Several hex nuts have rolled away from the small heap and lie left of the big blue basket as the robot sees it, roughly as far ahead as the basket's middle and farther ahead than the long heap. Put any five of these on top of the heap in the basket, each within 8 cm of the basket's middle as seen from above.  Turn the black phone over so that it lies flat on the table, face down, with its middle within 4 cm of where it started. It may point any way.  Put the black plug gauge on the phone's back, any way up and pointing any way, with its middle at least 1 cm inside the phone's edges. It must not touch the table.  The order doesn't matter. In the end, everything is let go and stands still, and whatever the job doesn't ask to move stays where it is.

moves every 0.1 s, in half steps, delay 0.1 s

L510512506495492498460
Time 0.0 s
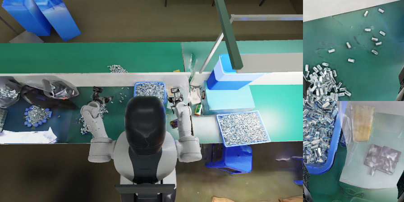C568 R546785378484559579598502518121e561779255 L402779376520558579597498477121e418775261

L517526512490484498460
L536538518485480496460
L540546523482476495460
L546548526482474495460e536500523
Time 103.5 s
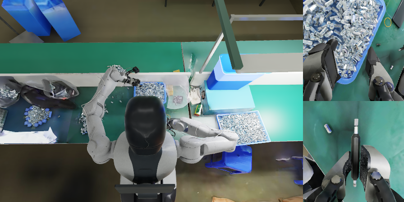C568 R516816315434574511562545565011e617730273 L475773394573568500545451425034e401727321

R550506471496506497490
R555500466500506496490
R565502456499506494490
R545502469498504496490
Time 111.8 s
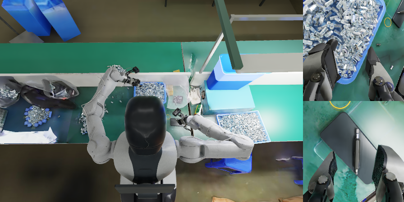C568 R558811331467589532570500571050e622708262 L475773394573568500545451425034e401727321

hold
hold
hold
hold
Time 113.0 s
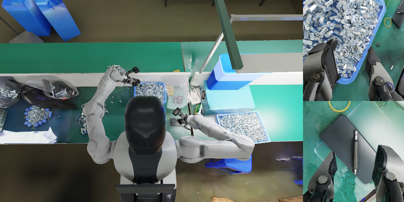C568 R558809331467589532570500572050e622707262 L475773394573568500545451425034e401727321

done
